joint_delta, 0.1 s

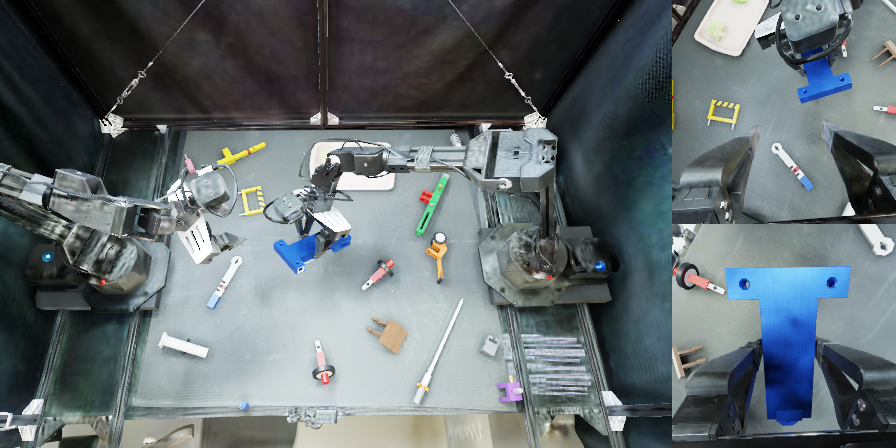R joints -17 24 -2 41 64 -67, 17 31 114, -52 30 -80, 76 59 -28, 44. L joints -17 -33 39 33 57 -55, 16 175 240, 30 -57 -76, -89 -45 -1, 61. Camera -319 -5 974, 41 -2 -91, -2 -100 2

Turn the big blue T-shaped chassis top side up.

R470501531598518432456 L441530528624491332500
